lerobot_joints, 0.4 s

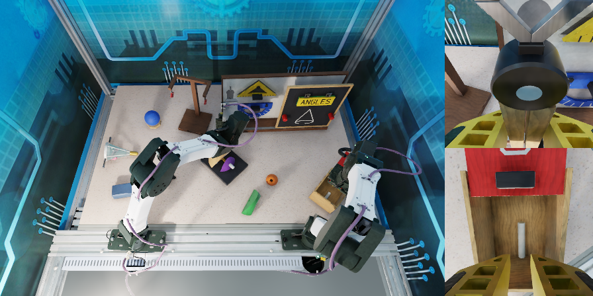R joints -33 64 45 -60 2 11, 169 -415 107, 14 -12 -98, -68 -73 0, 17. L joints -45 121 84 5 -43 -24, 456 -28 156, 92 -1 -38, 0 -100 2, 26. Camera -158 -4 961, 50 0 -87, -1 -100 -1
{"right_j1.pos": -32.6, "right_j2.pos": 64.1, "right_j3.pos": 44.7, "right_j4.pos": -59.6, "right_j5.pos": 1.5, "right_j6.pos": 11.3, "right_grip.pos": 18, "left_j1.pos": -44.7, "left_j2.pos": 120.7, "left_j3.pos": 84.2, "left_j4.pos": 5.1, "left_j5.pos": -42.6, "left_j6.pos": -24.4, "left_grip.pos": 28}

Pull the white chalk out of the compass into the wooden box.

{"right_j1.pos": -32.5, "right_j2.pos": 64.3, "right_j3.pos": 45.0, "right_j4.pos": -60.4, "right_j5.pos": 1.6, "right_j6.pos": 11.4, "right_grip.pos": 18, "left_j1.pos": -43.0, "left_j2.pos": 125.6, "left_j3.pos": 89.4, "left_j4.pos": 8.2, "left_j5.pos": -44.2, "left_j6.pos": -20.7, "left_grip.pos": 16}
